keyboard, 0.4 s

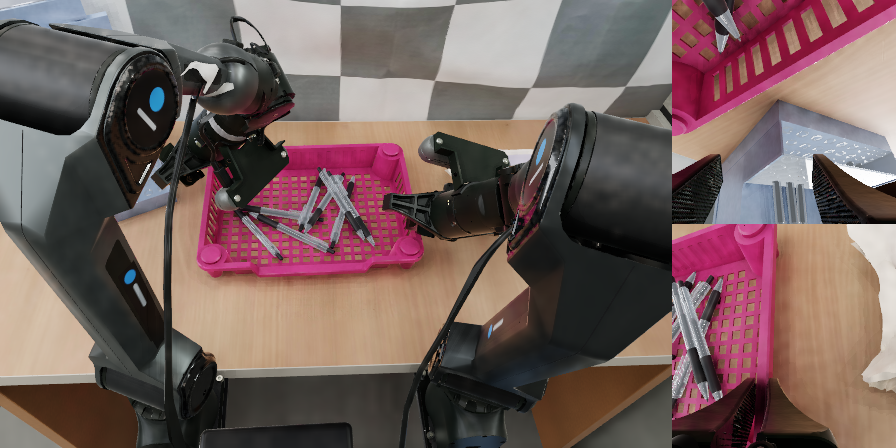R 122 537 434, -35 80 49, 93 37 6, 7. L -193 492 493, -56 78 27, -51 -7 -86, 57. Camera 581, 2 78 62, 100 -2 0

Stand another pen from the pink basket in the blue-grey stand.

R> x6 L> d68 r2 s42 k7 e15 l13 z2
